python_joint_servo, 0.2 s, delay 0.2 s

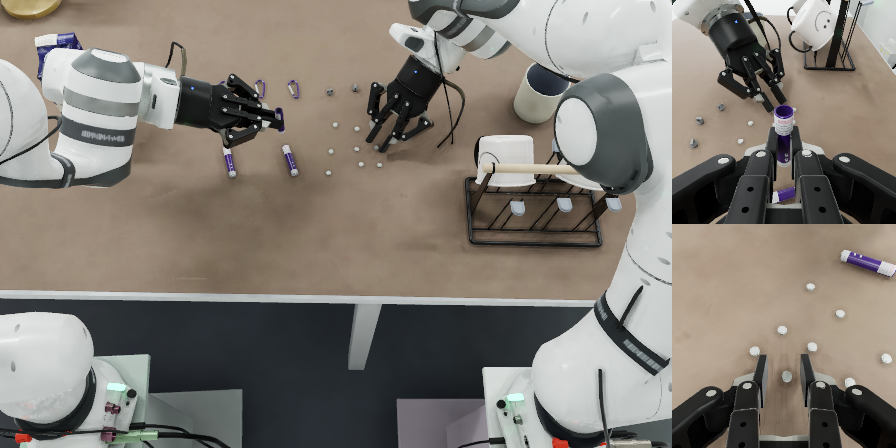R joints 6 29 11 -106 36 103 -138, 452 -105 23, -57 50 -66, 67 74 -2, 29. L joints 3 -6 -25 -145 -91 120 135, 422 76 133, 6 -91 -41, -100 -6 0, 12. Camera -146 -27 998, 40 0 -91, 2 -100 1
right.servo_j([0.101, 0.504, 0.194, -1.852, 0.635, 1.798, -2.409])
right.gripper.move(0.029)
left.servo_j([0.061, -0.102, -0.442, -2.530, -1.595, 2.091, 2.350])
left.gripper.move(0.012)

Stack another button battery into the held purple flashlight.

right.servo_j([0.100, 0.525, 0.200, -1.838, 0.626, 1.803, -2.429])
left.gripper.move(0.000)
